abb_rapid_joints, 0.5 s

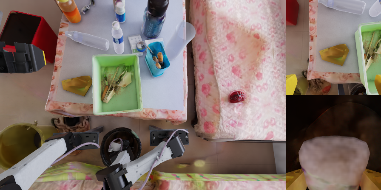R joints 115 174 62 34 1 38, -121 31 179, -7 19 -98, 97 -23 -11, 58. L joints 12 78 98 -84 7 12, 277 274 823, 46 -2 -89, -3 -100 1, 94. Camera 117 -16 1140, 18 -12 -98, -1 -99 12
T_ROB_R: MoveAbsJ [114.6,174.1,61.8,33.7,1.2,38.0], vmax, fine, tool0;
T_ROB_R: g_MoveTo 58.0;
T_ROB_L: MoveAbsJ [12.0,77.5,97.9,-83.7,7.0,12.1], vmax, fine, tool0;
T_ROB_L: g_MoveTo 94.0;

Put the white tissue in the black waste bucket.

T_ROB_R: MoveAbsJ [114.3,187.5,73.8,33.2,1.2,37.7], vmax, fine, tool0;
T_ROB_R: g_MoveTo 17.0;
